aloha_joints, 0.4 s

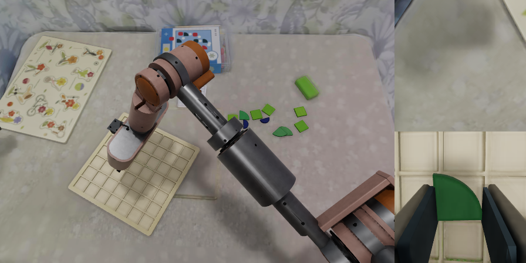R joints 145 -106 -132 -56 38 90 -15, 444 95 32, 6 35 -94, 89 -44 -10, 24. L joints -116 -100 89 -107 14 133 -36, 445 419 91, -1 1 -100, 67 -74 -1, 78. Camera 234 -78 582, 42 4 -91, 3 -100 -3
[-2.022, -1.749, 1.555, -1.874, 0.239, 2.329, -0.636, 1.00, 2.537, -1.852, -2.296, -0.983, 0.664, 1.569, -0.270, 0.30]

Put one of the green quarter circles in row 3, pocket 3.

[-2.022, -1.749, 1.555, -1.874, 0.239, 2.329, -0.636, 1.00, 2.553, -1.829, -2.355, -0.979, 0.721, 1.537, -0.251, 0.29]
